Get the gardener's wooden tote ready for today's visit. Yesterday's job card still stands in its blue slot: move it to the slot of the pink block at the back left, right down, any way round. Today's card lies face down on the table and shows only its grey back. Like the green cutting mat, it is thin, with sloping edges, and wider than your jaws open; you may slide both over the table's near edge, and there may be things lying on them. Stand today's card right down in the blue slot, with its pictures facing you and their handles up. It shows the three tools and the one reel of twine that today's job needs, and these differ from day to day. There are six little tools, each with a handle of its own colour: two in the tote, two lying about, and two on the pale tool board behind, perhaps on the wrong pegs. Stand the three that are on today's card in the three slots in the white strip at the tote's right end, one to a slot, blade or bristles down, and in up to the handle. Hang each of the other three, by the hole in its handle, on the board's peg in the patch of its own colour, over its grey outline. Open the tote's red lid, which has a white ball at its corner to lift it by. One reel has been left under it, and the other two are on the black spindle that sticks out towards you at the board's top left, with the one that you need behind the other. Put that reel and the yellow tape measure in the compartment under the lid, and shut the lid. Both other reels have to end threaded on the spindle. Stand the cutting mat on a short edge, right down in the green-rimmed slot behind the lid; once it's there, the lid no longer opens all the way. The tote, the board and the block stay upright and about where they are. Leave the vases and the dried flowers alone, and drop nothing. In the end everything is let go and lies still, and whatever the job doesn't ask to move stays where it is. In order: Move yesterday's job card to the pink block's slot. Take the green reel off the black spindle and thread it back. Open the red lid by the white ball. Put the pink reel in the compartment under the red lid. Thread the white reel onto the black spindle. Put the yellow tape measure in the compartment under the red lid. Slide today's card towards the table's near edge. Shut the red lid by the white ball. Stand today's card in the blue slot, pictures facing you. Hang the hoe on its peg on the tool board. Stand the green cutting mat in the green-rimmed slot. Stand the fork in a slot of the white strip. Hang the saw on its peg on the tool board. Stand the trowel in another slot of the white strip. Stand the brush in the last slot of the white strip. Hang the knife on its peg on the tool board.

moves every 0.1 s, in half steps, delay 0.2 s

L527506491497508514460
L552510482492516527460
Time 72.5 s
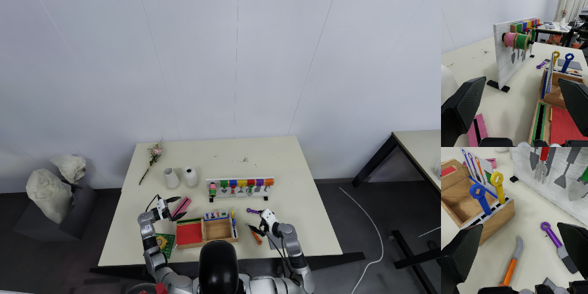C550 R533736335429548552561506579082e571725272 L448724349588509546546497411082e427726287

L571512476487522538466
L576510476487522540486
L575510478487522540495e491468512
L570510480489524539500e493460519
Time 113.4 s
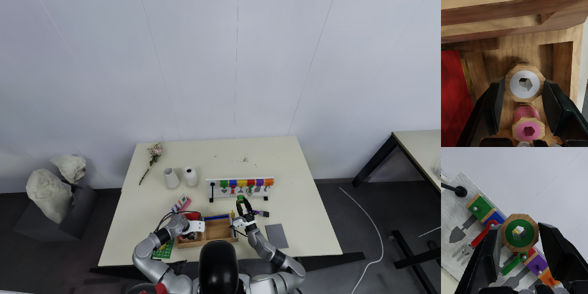C550 R516713349466472590570429504037e567729281 L459757325526597500500500400038e424696290

L504432489515490499490
L504440484528484500490
L512446492535482499490
L521448502539484498490
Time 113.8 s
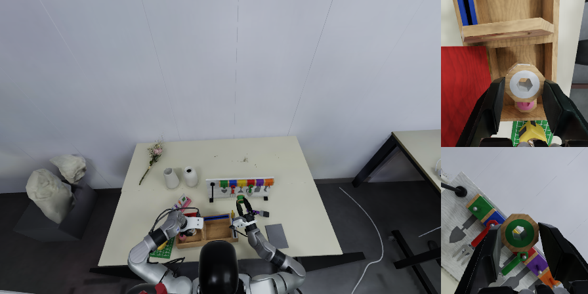C550 R516713349466472590570429504037e567729281 L459744324525597507503507400038e423691286

L527450515542488497490
L528452522542490497490
R506500500 L533456530542494497490
R513500501 L533458536545494496490
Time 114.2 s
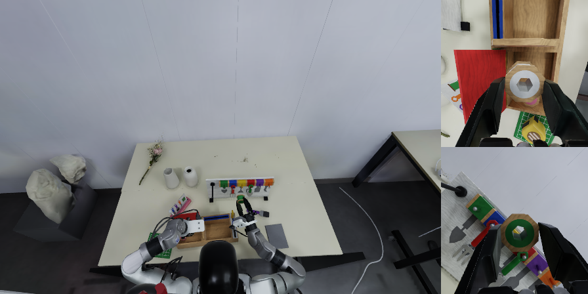C550 R516713349466472590570429504037e567729280 L462735325524591534512532406038e421688281

R517500500 L534464539545498496490
R519498501 L536466540544500498490
R516498502 L534472539545500500490
R516496502 L532478538545500500490
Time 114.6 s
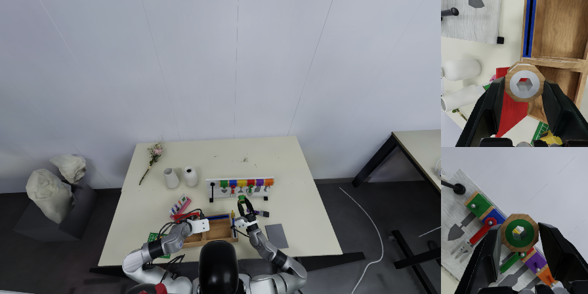C550 R518714349466472590570428504037e568728279 L467728332525578558515556418038e422687283

R512498502 L529484537544500502490
R508498501 L529484535546502503490
L527486534547502505490
L524488531547500507490e526534544
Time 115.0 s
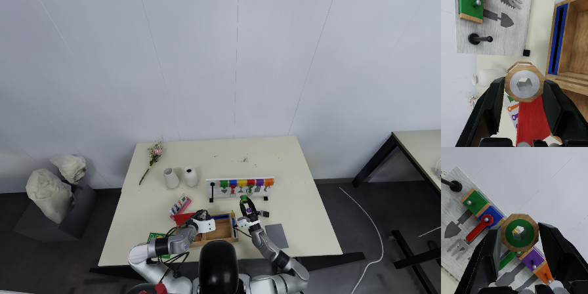C550 R520713349466472589570429504037e569727278 L474725338525559576513576436038e425689289

L519494529546500509490
L520492527547500507490
L517486528551500507490
L515496523550498511490
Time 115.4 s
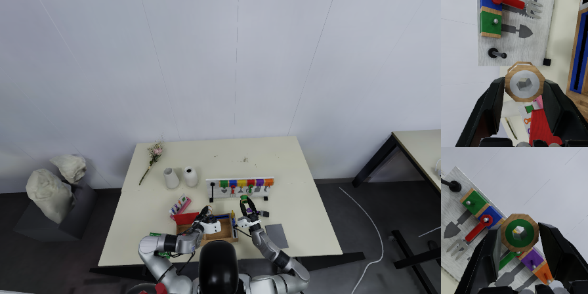C550 R521713349466471589570429504037e569727278 L479724343525538589509590458038e430695297

L511498521551496511490
L512500518549496512490e536534524
L505496521537498510490e524506516
L500502523519498507490
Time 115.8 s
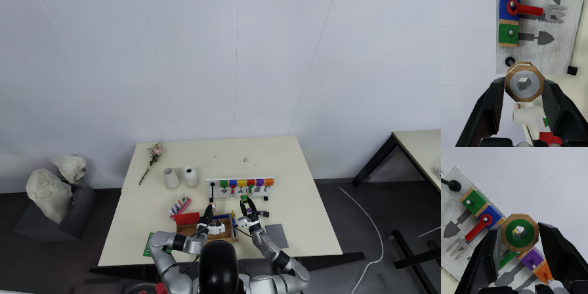C550 R521713349466472589570429504037e569727278 L483724347524513596505599486038e435703302

L497502520509500504490
L501500520508500501490
L504498512
L501496513
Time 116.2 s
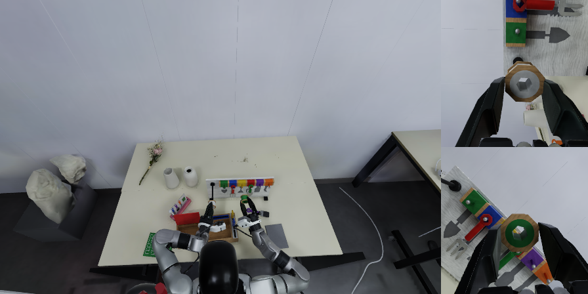C550 R521713349466472589570429504037e569727278 L483724350523502597501600497038e438704304

L503496514e504482501
L502496516e504480501
L500498511
L500504504
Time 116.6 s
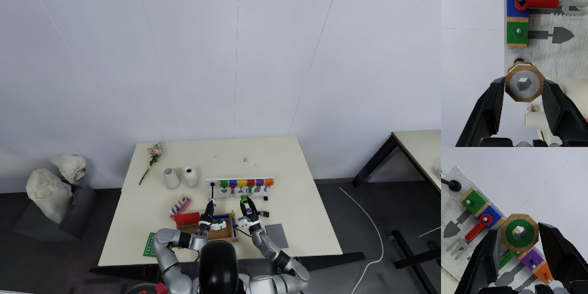C550 R521713349466472589570429504037e569727278 L483724353523500597502600500038e438703304

hold
L502496501
L502496501
L502496501
